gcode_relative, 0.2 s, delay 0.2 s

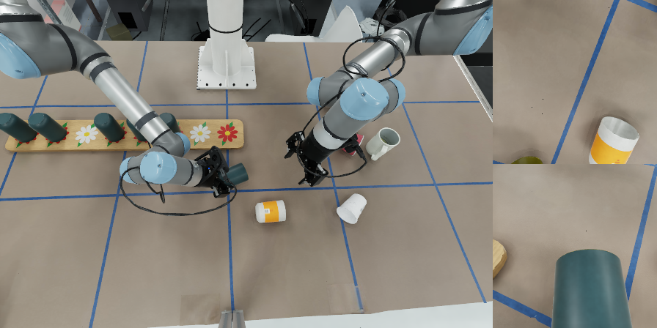R 571 -14 48, -18 54 -83, 93 36 3, 68. L 599 190 184, 8 -24 -97, 94 33 0, 88. Camera 856 3 810, -41 7 -91, 6 100 5

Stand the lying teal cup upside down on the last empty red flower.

T1 G91 G1 X-28.2 Y2.0 Z18.7 A-2.9 B-6.2 C5.2 S27.0
T2 G91 G1 X0.0 Y0.0 Z0.0 A0.0 B0.0 C0.0 S87.3
